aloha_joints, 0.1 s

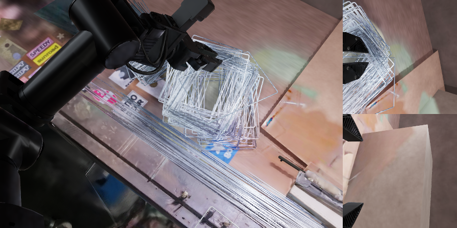R joints 1 -11 -31 -146 -3 67 45, 481 -337 222, 93 25 -28, 26 -96 0, 103. L joints -43 49 -16 -101 51 75 -11, 606 302 147, 64 -31 -71, -44 -90 0, 17. Camera 103 42 882, 39 30 -87, 62 -79 1
[-0.755, 0.863, -0.285, -1.770, 0.890, 1.301, -0.197, 0.17, 0.011, -0.194, -0.539, -2.549, -0.056, 1.165, 0.782, 1.00]

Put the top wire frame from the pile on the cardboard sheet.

[-0.747, 0.863, -0.291, -1.766, 0.884, 1.290, -0.196, 0.17, 0.011, -0.194, -0.539, -2.549, -0.056, 1.165, 0.782, 1.00]
